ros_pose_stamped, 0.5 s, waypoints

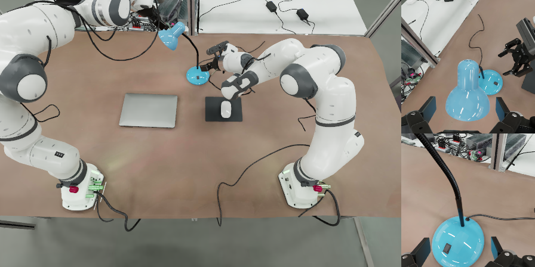R 606 -86 135, 58 43 -69, 55 -83 -5, 88. L 615 128 403, 36 -48 -80, -88 -47 -11, 88. Camera -296 -20 1136, 43 -2 -90, -1 -100 2
right_pose: {position: {x: 0.6063, y: -0.0863, z: 0.1353}, orientation: {x: -0.882, y: -0.256, z: -0.371, w: 0.137}}
right_gripper: {position: 0.0882}
left_pose: {position: {x: 0.6147, y: 0.1277, z: 0.4034}, orientation: {x: 0.805, y: -0.503, z: 0.295, w: 0.113}}
left_gripper: {position: 0.0877}

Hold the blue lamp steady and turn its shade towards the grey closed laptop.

right_pose: {position: {x: 0.6158, y: -0.0686, z: 0.1181}, orientation: {x: -0.874, y: -0.257, z: -0.388, w: 0.143}}
left_pose: {position: {x: 0.6200, y: 0.1117, z: 0.3924}, orientation: {x: 0.791, y: -0.519, z: 0.304, w: 0.116}}
